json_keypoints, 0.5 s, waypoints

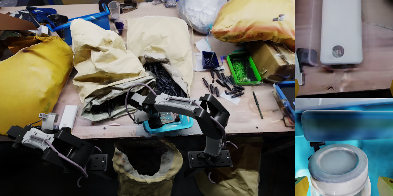R 207 -42 71, 17 -10 -98, 97 19 15, 68. L 152 446 89, 58 -5 -81, -8 -100 0, 93. Camera -163 -10 926, 50 0 -87, -3 -100 -2
{"right": {"points": [186.1, -30.9, 188.7, 164.3, -50.9, 64.3, 249.7, -34.1, 77.8]}, "left": {"points": [82.8, 452.4, 186.9, 147.5, 390.1, 89.5, 157.0, 502.4, 89.1]}}

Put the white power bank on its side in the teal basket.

{"right": {"points": [189.6, -41.3, 214.9, 166.8, -55.7, 90.0, 251.9, -40.2, 103.3]}, "left": {"points": [100.0, 450.7, 148.6, 165.0, 387.8, 51.3, 174.2, 501.4, 50.8]}}
